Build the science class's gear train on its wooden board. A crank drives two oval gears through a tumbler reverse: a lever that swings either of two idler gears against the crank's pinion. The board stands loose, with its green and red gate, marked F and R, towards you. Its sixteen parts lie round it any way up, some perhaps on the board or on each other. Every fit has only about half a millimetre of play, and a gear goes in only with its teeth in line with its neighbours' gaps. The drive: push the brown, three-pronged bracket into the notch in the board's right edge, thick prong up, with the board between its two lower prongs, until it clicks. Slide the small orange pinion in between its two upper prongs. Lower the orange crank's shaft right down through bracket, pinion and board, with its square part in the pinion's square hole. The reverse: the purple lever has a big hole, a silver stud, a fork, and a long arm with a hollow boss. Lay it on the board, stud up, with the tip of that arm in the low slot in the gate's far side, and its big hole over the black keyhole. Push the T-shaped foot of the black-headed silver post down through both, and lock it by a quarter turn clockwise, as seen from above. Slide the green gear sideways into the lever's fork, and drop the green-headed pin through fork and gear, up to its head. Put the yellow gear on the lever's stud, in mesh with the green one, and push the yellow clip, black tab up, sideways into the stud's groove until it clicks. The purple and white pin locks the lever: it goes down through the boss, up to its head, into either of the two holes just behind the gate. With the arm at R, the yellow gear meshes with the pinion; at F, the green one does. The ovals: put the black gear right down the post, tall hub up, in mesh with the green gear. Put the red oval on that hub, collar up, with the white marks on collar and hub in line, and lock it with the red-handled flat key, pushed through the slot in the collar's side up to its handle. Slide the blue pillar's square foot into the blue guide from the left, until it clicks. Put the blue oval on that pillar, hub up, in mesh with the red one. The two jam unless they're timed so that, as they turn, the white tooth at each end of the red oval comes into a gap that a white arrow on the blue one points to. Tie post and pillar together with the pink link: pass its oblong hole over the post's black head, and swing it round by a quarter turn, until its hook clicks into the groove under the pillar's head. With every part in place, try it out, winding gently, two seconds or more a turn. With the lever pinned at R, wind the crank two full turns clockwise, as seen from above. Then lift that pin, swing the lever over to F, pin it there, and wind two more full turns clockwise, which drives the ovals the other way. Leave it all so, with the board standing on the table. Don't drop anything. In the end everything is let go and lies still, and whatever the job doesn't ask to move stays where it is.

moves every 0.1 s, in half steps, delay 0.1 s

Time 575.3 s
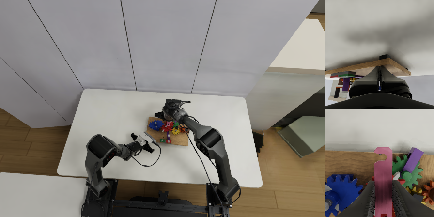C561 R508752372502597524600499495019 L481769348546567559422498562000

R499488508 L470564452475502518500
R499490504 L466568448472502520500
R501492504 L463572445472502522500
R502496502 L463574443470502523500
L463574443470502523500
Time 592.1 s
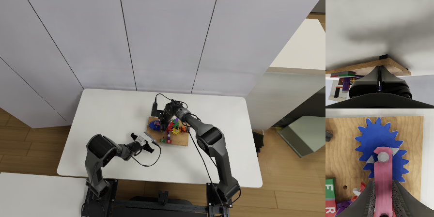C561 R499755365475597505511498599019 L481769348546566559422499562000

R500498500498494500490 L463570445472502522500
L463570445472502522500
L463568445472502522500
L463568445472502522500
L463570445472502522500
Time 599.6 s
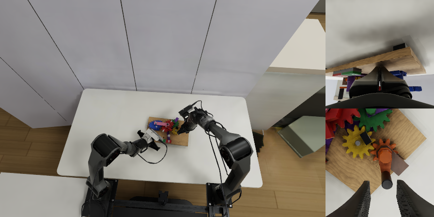C561 R535751355492599513580499560030 L490769351548567557425498566000

R506520503 L462578447474504524500
R504514503 L462576447472502524500
R502514502 L464576447474502524500
R500516502 L462578447474504524500
R500514502 L463578445472504524500
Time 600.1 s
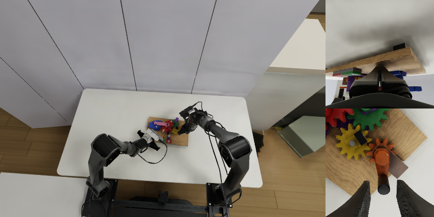C561 R536754355492599513581499559030 L490769351548567557425498566000

R500508502 L462576447472502524500
L462578447472502524500
L462578447472504524500
L463578445474504524500
R498502500500498502470 L462578447472502524500
R498502500500498502470 L462578447474502524500
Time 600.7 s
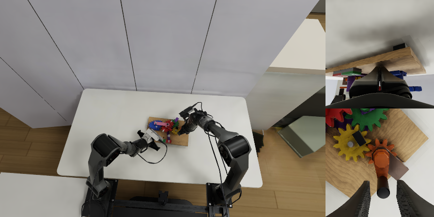C561 R536755356492599513580499560023 L490769351548567557425498566000

R498502498500500502485 L463578445474504524500
R498502498500500502488 L463576445474504524500
R498502498500500500488 L462576447472502522500
R498502498500500500488 L463578445472502524500
L462578447474502524500
L462578447474502524500
L463578445474504524500
L462576447472502524500
L464576447472502522500
L463578445472504524500
L463578445474504524500
L462578447474502524500
R481502491 L462578447474502524500
R464504484498500500490 L465576445474504524500
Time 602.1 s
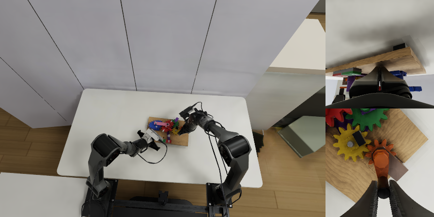C561 R536755356492599513580499560013 L490769351548567557425498566000

R449504489 L464576447472502522500
R440504498 L462576447472502524500
R444504517 L463578445474504524500
R452504532 L462578447472502524500
R469504539 L462578447474504524500
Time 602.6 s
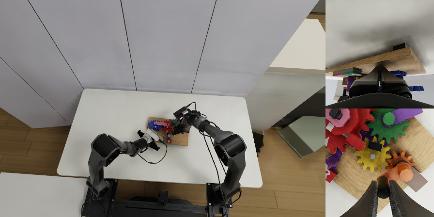C561 R527755356491599513580500560013 L490769351548567557425498566000

R483504542 L463578445474504524500
R497506538 L462576447474502524500
R505506539 L462576447474502524500
R516504537 L463576445472504524500
R524502537 L463578445472502524500
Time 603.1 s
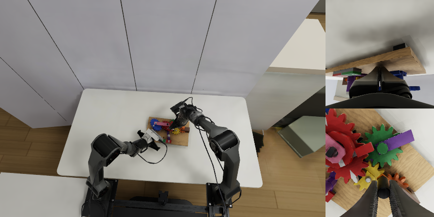C561 R524755364492599513580499560013 L490769351548567557425498566000

R533502530 L463578445472502524500
R539502523 L462578447472502524500
R542502513 L463578445472504524500
R548504506 L463578445472504524500
R549504496 L462578447472502524500
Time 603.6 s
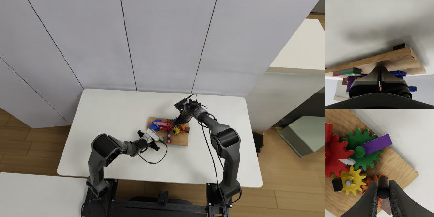C561 R530755369491599512580500560013 L490769351548567557425498566000

R551504486 L462578447474502524500
R543504475 L462578447474502524500
R538502468 L463578445474504524500
R529502460 L462576447472504524500
R524504455 L464576447472502522500
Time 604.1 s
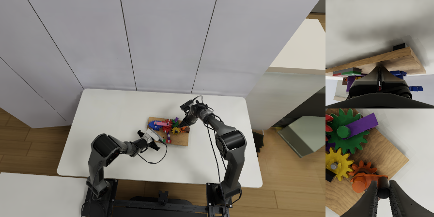C561 R538755366490599513580500560013 L490769351548567557425498566000

R512504453 L462578447474502524500
R504502452 L462578447474502524500
R502502464 L463576445474504524500
R498502467495500495490 L462576447472502524500
R493504470495500495490 L462576447472502524500
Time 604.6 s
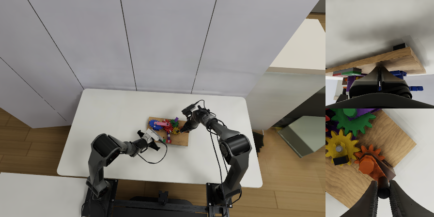C561 R539755359490599514580500560013 L490769351548567557425498566000

R492504474497498495490 L463578445472504524500
R490504476 L463578445474504524500
R488504478 L462578447474502524500
R485504479 L462578447472502524500
R483504481 L463576445472504524500
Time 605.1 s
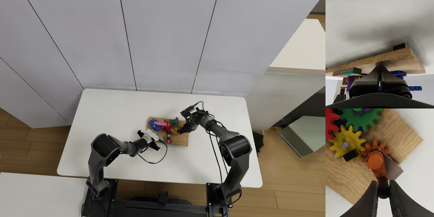C561 R537755357491599514581499559013 L490769351548567557425498566000

R481502482 L463578445472502524500
R480502484 L462578447474502524500
R484502487 L462578447474502524500
R490502490 L463578445474504524500
R493502493 L463576445472502524500
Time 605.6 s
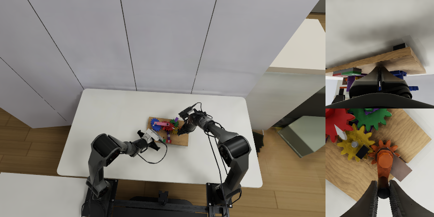C561 R535755355491599513580499560013 L490769351548567557425498566000

R495502495 L464576447472502522500
R495502495 L463578445472504524500
R497502495 L463578445472504524500
R499502496 L462578447474502524500
R501502496 L462578447474502524500
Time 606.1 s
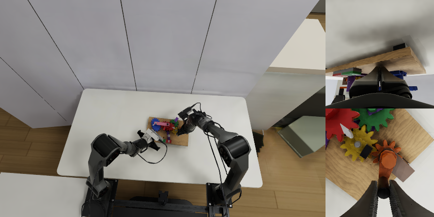C561 R534755355491599513580499560013 L490769351548567557425498566000

L462578447474502524500
L463576445472502524500
L462576447472502524500
R483504495 L463578445472504524500
R463504494 L463578445474504524500
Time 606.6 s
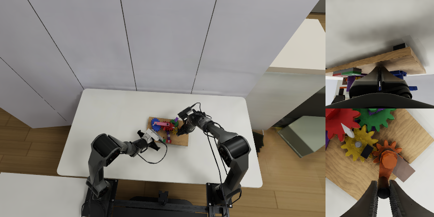C561 R534755354492599513580499560013 L490769351548567557425498566000

R451504504 L462578447472502524500
R449504514 L462578447472502524500
R460502530 L463578445474504524500
R469502539 L463578445474504524500
R483504542 L462578447474504524500
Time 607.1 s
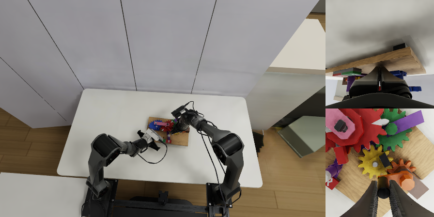C561 R525755358492599514580498561013 L490769351548567557425498566000

R493504541 L462576447472504524500
R505504541 L462576447472502524500
R515504541 L462578447472502524500
R524502539 L462578447472502524500
R534500538 L463578445474502524500
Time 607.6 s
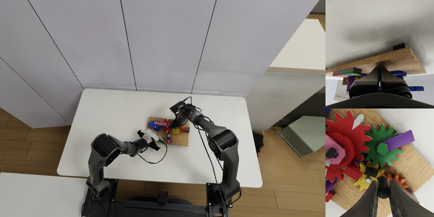C561 R524755364493599512579498561013 L490769351548567557425498566000

R542502528 L463578445472502524500
R547502520 L463578445472504524500
R551502509 L463578445472504524500
R555502499 L462578447474502524500
R553504487 L462578447474502524500
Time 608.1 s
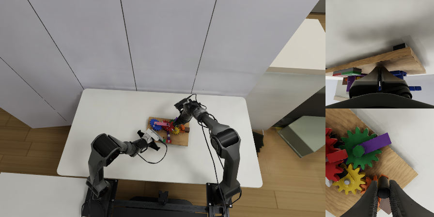C561 R531755369492599513579499561013 L490769351548567557425498566000

R549504476 L463578445474504524500
R540504466 L462576447472502524500
R533504459 L462576447472502524500
R522504453 L463578445474504524500
R512504451 L463578445474504524500
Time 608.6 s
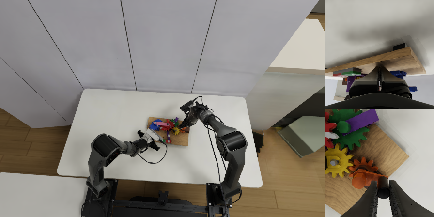C561 R538755364492599513580498560013 L490769351548567557425498566000

R502502452 L463578445474504524500
R494502452 L463578445472502524500
R483504457 L462576447472502524500
R478506464 L463578445474504524500
R484504475 L463578445474504524500
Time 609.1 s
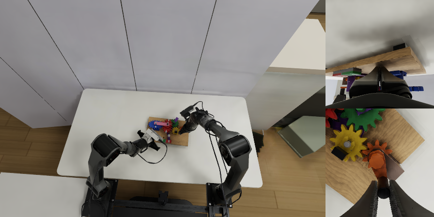C561 R537755356491599513580499560013 L490769351548567557425498566000

R485504483 L463578445474504524500
R482504487 L463576445472502524500
R486504489 L463576445472502524500
R487504492 L463578445474504524500
R487504496 L463578445474504524500
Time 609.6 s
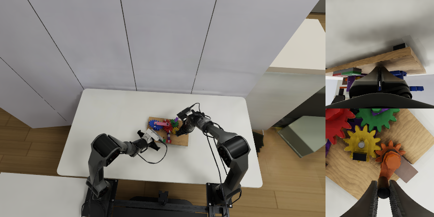C561 R533755354492599513580498560013 L490769351548567557425498566000

R484504497 L463578445474504524500
R484502499 L463578445472504524500
R484502501 L462576447472502524500
R487502502 L462578447474502524500
R492502501 L462578447474502524500
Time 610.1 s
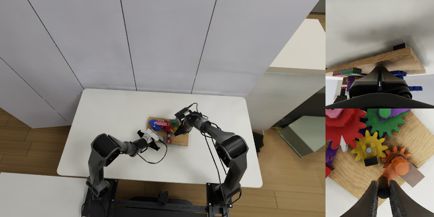C561 R530755354492599514580498560013 L490769351548567557425498566000

L463578445474504524500
L463576445472504524500
L462576447472502524500
L462578447474502524500
L462578447474502524500
L463578445474504524500
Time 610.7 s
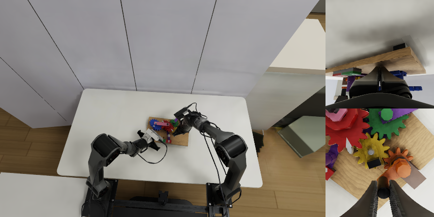C561 R529755354492599513580498560013 L490769351548567557425498566000

L463576445472504524500
R500498500498500500518 L462576447472502524500
R500496502500500500518 L462578447472502524500
R500494502500500500513 L462578447472502524500
R497486508 L463578445474504524500
R494484509506500503500 L463578445472502524500
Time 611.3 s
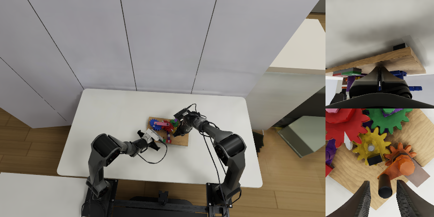C561 R530757353494599510580499560030 L490769351548567557425498566000

R494484509506502503500 L462578447472502524500
R496482511506502503500 L463578445474504524500
R496484510506500503500 L463578445474504524500
R499486508 L463578445472504524500
R499488506 L463576445472504524500
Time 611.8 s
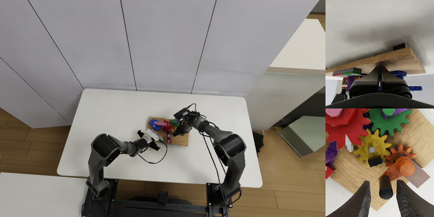C561 R529757353493599511580499560030 L490769351548567557425498566000

R499490504 L462578447474502524500
R499494504 L462578447474502524500
L462578447474502524500
L463576445472502524500
L463576445472502524500
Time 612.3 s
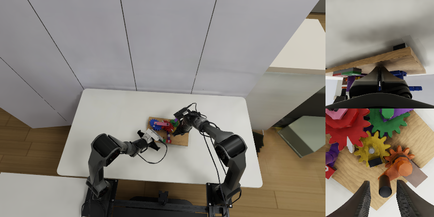C561 R529755354493599512580499560030 L490769351548567557425498566000

L474554463481502517500
L484530477488502510500
L493508491495500503500
L495506493497500504500
L495500495
L497496495497500504500
R502480500 L497494495
R502460498 L498488498
R497456493500504512500 L500480498
R492462486498508524500 L500472500
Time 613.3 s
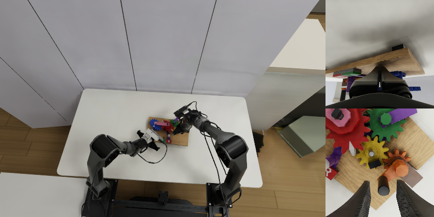C561 R528751355491599514580498560030 L489769351547569556425498566000

R485482481500512535500 L501462504495494493500
R481500480501516541500 L501456506490486488500
R477508482505518541500 L499466508483478483500
R472508483509522542500 L496476510477472482500
R470506485516524539500 L494484509475468479500
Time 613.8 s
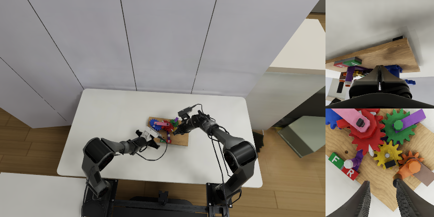C561 R525748352469593518583517554030 L488764351545571554420506559000

R470506485518528536500 L494486509475466479500
R470508485524526524500 L494486511475464479500
R467512480528524513500 L494486513475464479500
R467512478535514500500 L487486516472464487500
R471510481538506490500 L483490517468464495500
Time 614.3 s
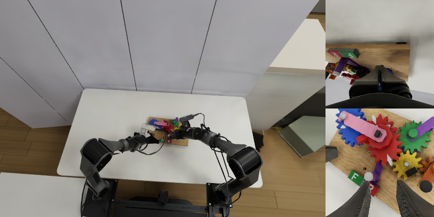C561 R518749348457581539586525544030 L486764352540576550410525535000

R471506483542506483500 L474488520467468504500
R471504483542510479500 L470486521464472508500
R481522491530512479500 L473486518469468503500
R494542499517512483500 L480486513474464498500
R502540500506508489500 L484490509477460492500
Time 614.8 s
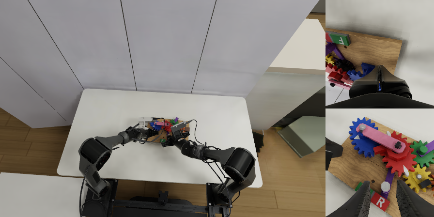C561 R510749346466570562589503545030 L481763356528588539404528507000

R504528499501506494500 L488492510479458490500
R503518494 L490494508479458490500
R503516494 L490496508479456490500
R503516494 L488496508479458492500
R505518495 L488496508479456492500
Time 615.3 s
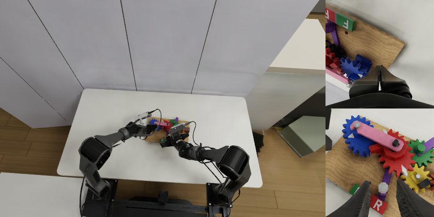C561 R510751347469569565590500543030 L479762357523592533409532475000

R505514495 L489506506481458493500
R503510496 L489516504481458495500
R503506496 L491530503489472496500
R503504496 L496540501494486499500
L499536504
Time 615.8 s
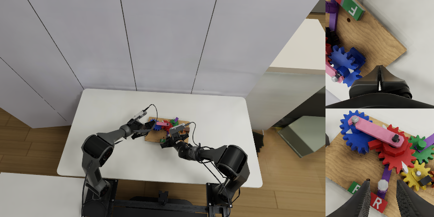C561 R510753346470570565591500542030 L477765358519594527420531448000

L499532504
L496524497500500502500
L491522492497500504500
L485530481493500507500
L480538472488500508500
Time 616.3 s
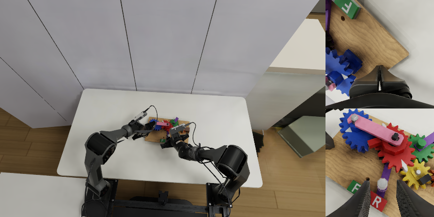C561 R510753346470570565591499542030 L477769358519594527421531447000

L477544468486500510500
L477544468486502510500
L476548463484502511500
L472552461484500511500
L469554456482500513500
L467558454479500515500
L468560452479502515500
L466562449477502514500
L466562451479502515500
L466562451479502515500
L466562451479500515500
L466562449477500514500
L466562449477500514500
L466562449479500515500
L468560452479502515500
L466562451479500515500
L466562449477502514500
R497514506 L466562451479500515500
R494526509 L466562449479500515500
R494532513 L466562451479500515500
R496528513 L466562449477500514500
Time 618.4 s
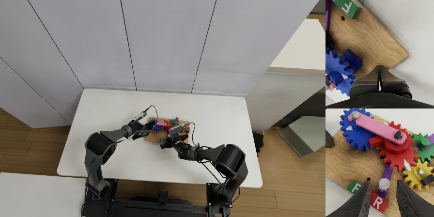C561 R509755346470570564590499543030 L477769358519594527421531447000

R496522513 L466562449477502514500
R495516515 L466562449479502515500
R495514517 L466562451479500515500
R495512519 L466562451479500515500
R495512519 L466562449477500514500
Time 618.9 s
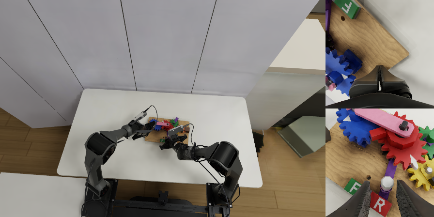C561 R509760347470571564590499544030 L477769358519594527421531447000

R497510518 L466562449477502516500
R498506514 L466562449479500515500
R500502512 L468560452479500515500
R500498512 L468560452479500515500
R500498512 L466562449479502515500
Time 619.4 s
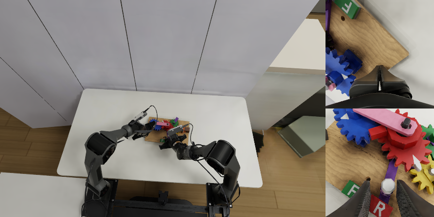C561 R508762348470571564590499544030 L477769358519594527421531447000

R500498512502502500470 L468560452479502515500
R500498512502502500470 L468562452479502515500
R499498508500500500485 L466562449477500514500
R497498506500500500488 L466562451479500515500
R495498503500498500488 L466562451479500515500
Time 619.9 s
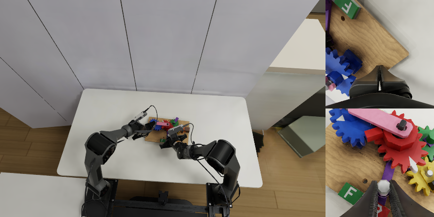C561 R509762349471571564590499543013 L477769359519594527421531447000

R495498503500500500488 L468560452479500515500
R495498503 L466562449479502515500
R493498503 L466562449479502515500
R495498503 L466562449479502515500
R495498503 L466562449477500516500
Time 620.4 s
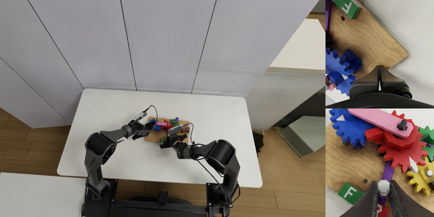C561 R509762349471571564590498543013 L477769359519594528421531447000

R495498503 L466562449477500516500
R495498503 L466562449477500514500
R496498501 L468560452479502515500
R496498501 L468560452479502515500
R498492502 L468560452479500515500
R498486502 L468562452479500515500
R500482502 L468562452479500515500
R500478502 L468560452479502515500
R500478500 L468560450479502515500
R500478500 L466562449479502515500
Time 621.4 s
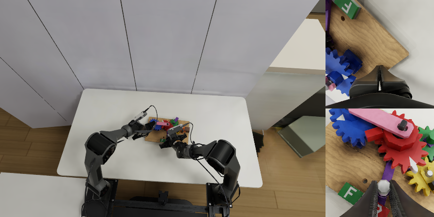C561 R509762349472572564590497543013 L477769359519594528421531447000

R500478500 L468562452479500515500
R500478500 L468562450477500514500
R500478500 L466562449477500514500
R500480500 L466562449479502515500
R500482500 L468560452479502515500
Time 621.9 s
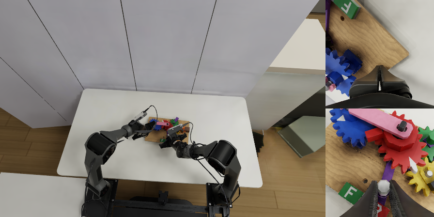C561 R509761349471572563590498543013 L477769359519594528421531447000

R500488502 L468560452479500515500
R502494502 L466562449477500514500
L468562452479500515500
L468560452479502515500
L466560451479500515500
R500504500 L466562451479502515500
R498504500504500503490 L468562452479500515500
R494504499 L468562452477502514500
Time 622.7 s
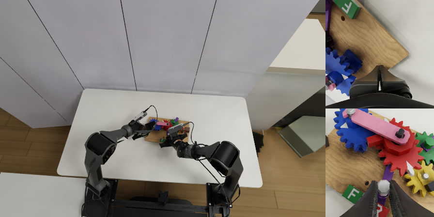C561 R509759349470571564590499543013 L477769359519594528421531447000

R488504500 L466562449477500514500
R486504500 L466560449479500515500
R482504501 L468562452479502515500
R480504501 L468560452479500515500
R481504503 L466560449479500515500
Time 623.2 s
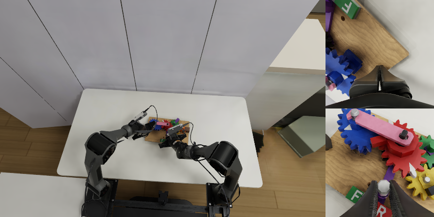C561 R507759349469569565590500543013 L477769359519594528421531447000

R481504503 L466562449477500514500
R481506503 L468562452479502515500
R483506503 L468560452479502515500
R483504505 L466560451479500515500
R483504507 L466562449477500514500
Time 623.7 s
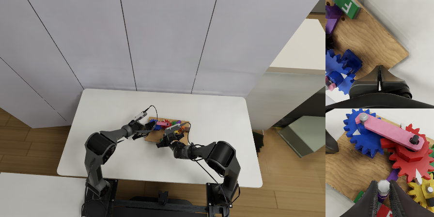C561 R504759349469569565590500543013 L477769359519594528421531447000

R485504506 L468562452477500514500
R489506504 L468560452479500515500
R494506501 L466560451479500515500
R496506501 L466560451479500515500
R498508502 L468562452479502515500
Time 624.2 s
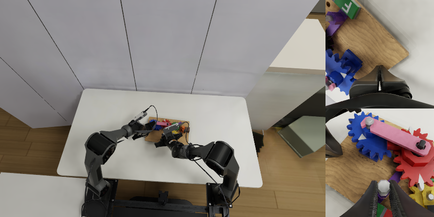C561 R502758349469569566590500543013 L477769359519594528421531447000

R498508500 L468562452479502515500
R498506500 L466560451479502515500
R498506500 L466562449477500514500
R500504500 L466562449477500514500
R500504500 L468560452479500515500
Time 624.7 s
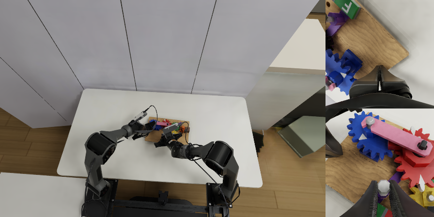C561 R501759350469569565590499543013 L477769359519594528421531447000

L466560451479500515500
L466562451479500515500
L468560452479502515500
L468560452479502515500
R500504498 L466562449477502514500
R500508498 L468562452477500514500
R500510498 L466560451479500515500
R502510498 L468560452479500515500
R502508498 L468562452479500515500
R503508496 L468562452479500515500
